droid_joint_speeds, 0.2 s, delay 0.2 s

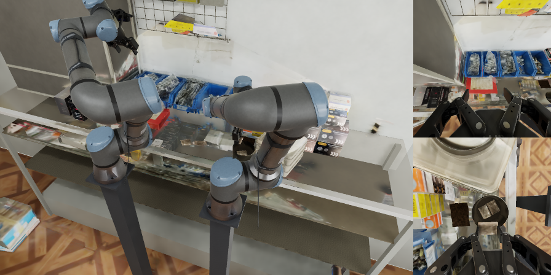R joints -60 -71 -140 -58 90 121, 324 -242 96, 0 -1 -100, -100 2 0, 46. L joints -45 -54 -110 -85 69 41, 383 333 421, 49 -2 -87, 0 -100 2, 87. Camera -696 -447 978, 72 26 -65, 34 -94 0

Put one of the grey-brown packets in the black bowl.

[0.00, -0.08, -0.04, 0.12, 0.00, 0.01, 0.86, 0.00, 0.00, 0.00, 0.00, 0.00, 0.00, 0.00]
